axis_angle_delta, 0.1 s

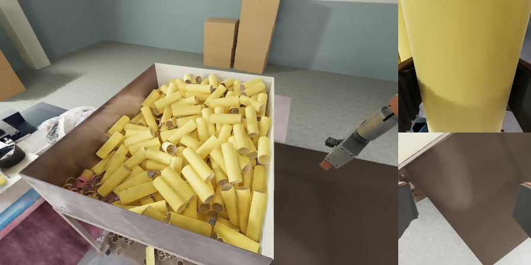R 581 -452 124, 28 0 -96, 60 -78 18, 72. L 501 843 121, -1 0 -100, -40 -92 1, 53. Base. Camera 148 2 626, 75 0 -66, 0 -100 -1

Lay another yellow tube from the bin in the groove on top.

right position: 0.0 0.0 0.0; rotation: 0.31 -0.95 -0.04 0.1
left position: 0.5 0.0 -0.6; rotation: 0.29 -0.88 -0.38 0.5; gripper: 4.2
base: 0.0 0.0 0.0
